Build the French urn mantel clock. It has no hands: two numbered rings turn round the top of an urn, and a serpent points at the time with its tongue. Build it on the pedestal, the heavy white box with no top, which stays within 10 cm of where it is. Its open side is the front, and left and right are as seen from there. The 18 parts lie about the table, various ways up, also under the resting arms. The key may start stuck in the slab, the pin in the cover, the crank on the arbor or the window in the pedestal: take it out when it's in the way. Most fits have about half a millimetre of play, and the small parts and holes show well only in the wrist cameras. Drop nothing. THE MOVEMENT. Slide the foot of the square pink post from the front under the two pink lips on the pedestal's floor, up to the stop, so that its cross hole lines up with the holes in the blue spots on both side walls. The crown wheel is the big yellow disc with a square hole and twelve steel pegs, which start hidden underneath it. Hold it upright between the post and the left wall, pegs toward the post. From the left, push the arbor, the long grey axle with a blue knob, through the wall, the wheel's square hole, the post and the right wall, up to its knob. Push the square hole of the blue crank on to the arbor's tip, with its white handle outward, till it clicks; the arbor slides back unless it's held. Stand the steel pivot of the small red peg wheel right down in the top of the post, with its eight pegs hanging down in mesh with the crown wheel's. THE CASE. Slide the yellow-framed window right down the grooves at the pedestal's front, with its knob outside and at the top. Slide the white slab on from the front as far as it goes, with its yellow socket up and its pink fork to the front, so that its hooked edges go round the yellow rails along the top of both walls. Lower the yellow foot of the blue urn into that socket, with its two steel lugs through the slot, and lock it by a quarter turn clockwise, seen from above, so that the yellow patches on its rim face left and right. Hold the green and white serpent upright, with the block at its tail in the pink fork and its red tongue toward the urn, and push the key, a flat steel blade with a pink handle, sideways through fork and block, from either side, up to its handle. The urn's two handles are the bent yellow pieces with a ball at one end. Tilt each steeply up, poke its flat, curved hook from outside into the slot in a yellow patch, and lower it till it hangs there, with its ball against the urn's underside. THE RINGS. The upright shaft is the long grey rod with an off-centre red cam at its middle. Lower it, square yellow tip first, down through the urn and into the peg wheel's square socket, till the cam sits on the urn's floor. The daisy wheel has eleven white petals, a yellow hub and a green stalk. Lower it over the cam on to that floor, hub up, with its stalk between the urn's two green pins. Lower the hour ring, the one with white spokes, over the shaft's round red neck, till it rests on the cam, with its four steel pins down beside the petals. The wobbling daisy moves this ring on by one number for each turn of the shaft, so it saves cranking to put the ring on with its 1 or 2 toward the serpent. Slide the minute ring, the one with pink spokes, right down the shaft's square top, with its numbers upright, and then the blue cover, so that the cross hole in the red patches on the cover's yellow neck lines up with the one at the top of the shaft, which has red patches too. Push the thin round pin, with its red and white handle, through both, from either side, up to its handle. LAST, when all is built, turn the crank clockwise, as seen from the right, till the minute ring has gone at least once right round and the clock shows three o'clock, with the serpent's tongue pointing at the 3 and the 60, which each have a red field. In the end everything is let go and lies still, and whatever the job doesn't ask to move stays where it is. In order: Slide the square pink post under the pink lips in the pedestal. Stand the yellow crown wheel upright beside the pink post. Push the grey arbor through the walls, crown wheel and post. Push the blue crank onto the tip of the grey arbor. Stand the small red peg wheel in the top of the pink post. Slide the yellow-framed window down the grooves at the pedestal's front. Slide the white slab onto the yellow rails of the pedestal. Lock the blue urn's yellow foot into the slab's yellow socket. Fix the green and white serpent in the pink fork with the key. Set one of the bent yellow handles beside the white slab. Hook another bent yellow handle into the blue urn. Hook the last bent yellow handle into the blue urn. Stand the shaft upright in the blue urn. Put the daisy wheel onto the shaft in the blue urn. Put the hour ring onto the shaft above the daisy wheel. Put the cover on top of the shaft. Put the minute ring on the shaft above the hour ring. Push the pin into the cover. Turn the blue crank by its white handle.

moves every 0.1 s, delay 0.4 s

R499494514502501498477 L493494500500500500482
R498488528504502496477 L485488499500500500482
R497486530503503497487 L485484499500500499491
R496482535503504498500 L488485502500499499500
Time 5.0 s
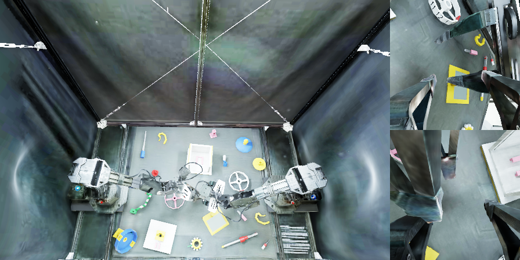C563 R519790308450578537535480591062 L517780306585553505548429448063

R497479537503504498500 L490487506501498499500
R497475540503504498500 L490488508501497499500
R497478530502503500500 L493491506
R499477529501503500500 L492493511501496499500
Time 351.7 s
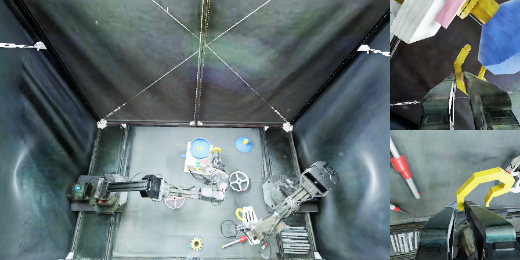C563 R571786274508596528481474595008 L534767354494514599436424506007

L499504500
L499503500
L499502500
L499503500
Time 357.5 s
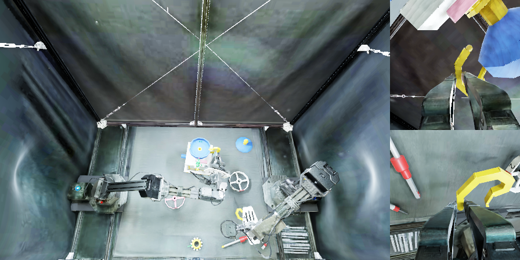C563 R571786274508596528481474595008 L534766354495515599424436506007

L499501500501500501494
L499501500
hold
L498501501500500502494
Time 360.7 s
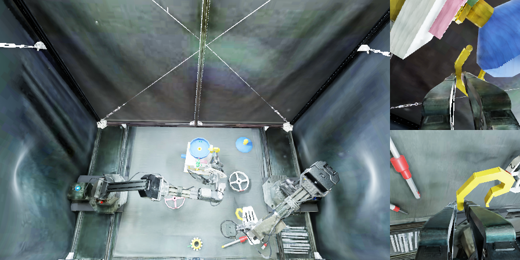C563 R571786274508596528481474595008 L532767355493510599440420504007

L500506500502500504494
L500506500502500502494
L501506500
L501506500
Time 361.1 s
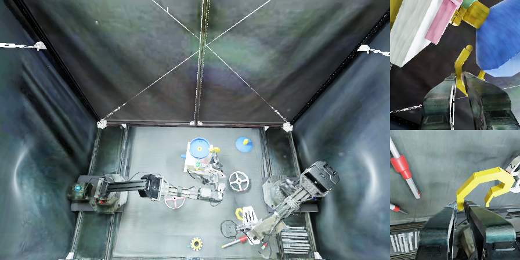C563 R571786274508596528481474595008 L531768355493509599445417504007

L501505499
L500504500
L500504500
L500504500
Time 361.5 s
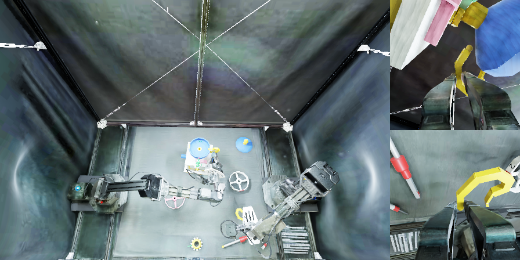C563 R571786274508596528481474595008 L531768355493509599446416503007

L500503499
hold
hold
hold
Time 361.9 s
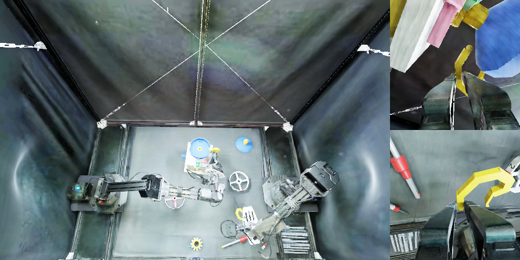C563 R571786274508596528481474595008 L531768355493507599447415502007

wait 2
L499500500500500502494
L498501500499500503494
L497502500499500505494
L496502500500500505494
L496501501500499505494
L495501501499499505494
L495501501499499506494
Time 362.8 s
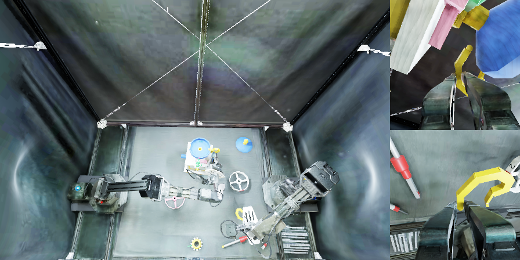C563 R571786274508596528481474595008 L531769355493507599448415502007

L495501500499500506494
L495500501499499506494
L495500501499499506494
L496501501499499504494
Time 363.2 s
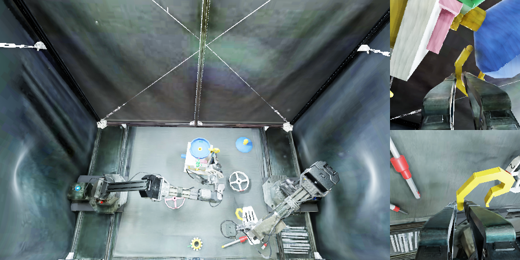C563 R571786274508596528481474595008 L531769355492506600452412501007

L496500501
L497500501
L497500501
L497500500
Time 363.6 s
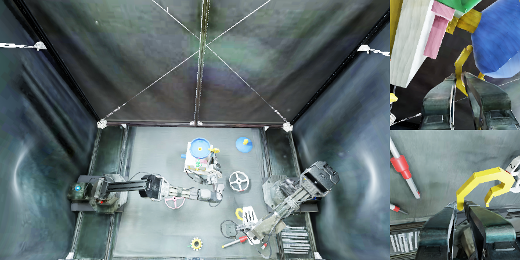C563 R571786274508596528481474595008 L530769355492505600458409501007

L497500500
L498500501
hold
hold
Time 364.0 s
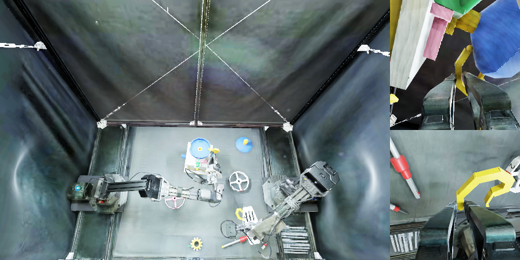C563 R571786274508596528481474595008 L530769355492505600459409501007

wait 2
L499500501500500500514
L499500501500500500509
L500500501500500500506
L502495501
L502494501
